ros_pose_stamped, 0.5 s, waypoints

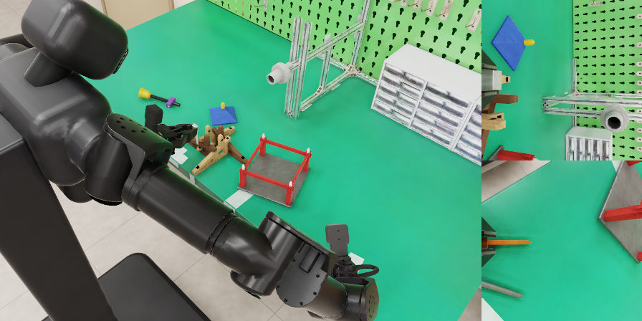R 384 -469 24, 43 56 -71, 79 -62 -1, 11. L 406 105 123, 98 0 -22, 0 -100 -1, 19. Camera -202 -740 1057, 49 49 -72, 72 -70 1
right_pose: {position: {x: 0.3837, y: -0.4688, z: 0.0240}, orientation: {x: -0.832, y: -0.403, z: -0.341, w: 0.169}}
right_gripper: {position: 0.0115}
left_pose: {position: {x: 0.4058, y: 0.1054, z: 0.1234}, orientation: {x: -0.780, y: 0.003, z: -0.626, w: 0.001}}
left_gripper: {position: 0.0193}

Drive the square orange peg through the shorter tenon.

right_pose: {position: {x: 0.3852, y: -0.4702, z: 0.0600}, orientation: {x: -0.832, y: -0.402, z: -0.343, w: 0.167}}
right_gripper: {position: 0.0000}
left_pose: {position: {x: 0.4058, y: 0.1058, z: 0.1236}, orientation: {x: -0.780, y: 0.003, z: -0.626, w: 0.001}}
left_gripper: {position: 0.0000}
